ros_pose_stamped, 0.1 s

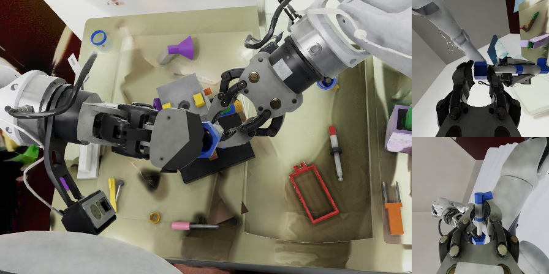R 288 -75 331, -49 77 -41, -67 -63 -40, 19. L 245 -79 427, -11 -98 -18, 39 12 -91, 27. Camera 105 -205 847, 31 25 -92, 11 -97 -23
right_pose: {position: {x: 0.2876, y: -0.0749, z: 0.3313}, orientation: {x: -0.807, y: 0.230, z: 0.407, w: 0.361}}
right_gripper: {position: 0.0194}
left_pose: {position: {x: 0.2447, y: -0.0792, z: 0.4268}, orientation: {x: 0.191, y: 0.742, z: -0.636, w: 0.087}}
left_gripper: {position: 0.0270}

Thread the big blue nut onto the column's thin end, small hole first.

right_pose: {position: {x: 0.2876, y: -0.0733, z: 0.3340}, orientation: {x: -0.805, y: 0.227, z: 0.409, w: 0.365}}
right_gripper: {position: 0.0000}
left_pose: {position: {x: 0.2438, y: -0.0782, z: 0.4219}, orientation: {x: 0.187, y: 0.750, z: -0.629, w: 0.084}}
left_gripper: {position: 0.0000}
